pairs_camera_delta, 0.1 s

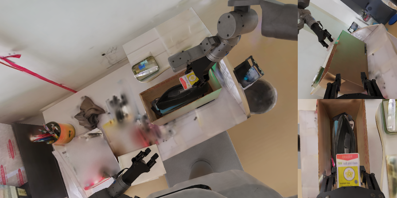R 150 -73 689, -24 41 88, -39 -87 30, 49. L 10 209 741, 69 -72 -1, 58 55 60, 44. Camera 883, -24 -21 -95

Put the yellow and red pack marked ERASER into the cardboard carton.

R: position x=+0 y=+0 z=+0 grip=-43 | L: position x=-3 y=+21 z=+11 rotation rx=+0.7 ry=-3.8 rz=-0.7 grip=-1
